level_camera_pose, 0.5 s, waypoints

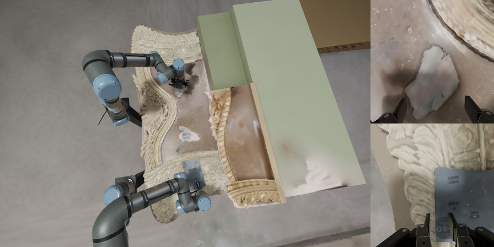R 111 1155 -280, 0 100 0, -27 0 96, 32. L -36 1137 545, 0 100 0, -97 0 22, 87. Camera 1191, 1 98 19, 100 -1 0
R528789180500600500473500596032 L491784386500600500403500522087

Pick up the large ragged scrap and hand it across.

R517775204491599504527499596088
